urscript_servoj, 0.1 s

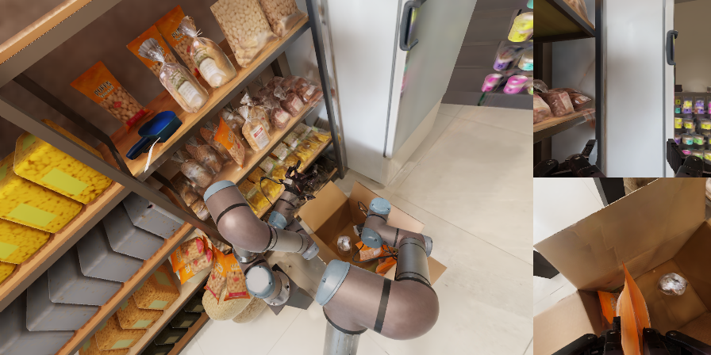R joints 110 -52 100 -124 -85 52, 468 73 605, -25 -2 -97, 52 84 -15, 19. L joints 78 -74 146 -253 -64 181, 518 410 983, 97 26 0, 26 -97 0, 80. Camera 165 -101 1802, 18 60 -78, 67 -65 -35
servoj([1.9165, -0.9078, 1.7504, -2.1640, -1.4889, 0.9144]) # right
rq_move(200) # right
servoj([1.3669, -1.2881, 2.5434, -4.4077, -1.1121, 3.1613]) # left
rq_move(22) # left

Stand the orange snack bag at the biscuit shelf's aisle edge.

servoj([1.8967, -0.9229, 1.4832, -1.8867, -1.4977, 0.8571]) # right
rq_move(202) # right
rq_move(23) # left
